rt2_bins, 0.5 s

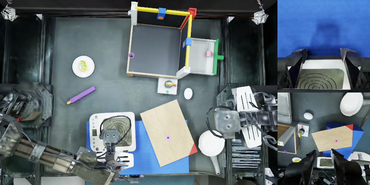R -33 -256 297, -5 31 -95, -99 -14 1, 32. L -195 83 110, 3 1 -100, -4 100 1, 63. Camera -4 5 848, 8 -2 -100, 0 -100 2

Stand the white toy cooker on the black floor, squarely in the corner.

0 128 128 128 128 128 128 129 132 134 172 134 126 101 0
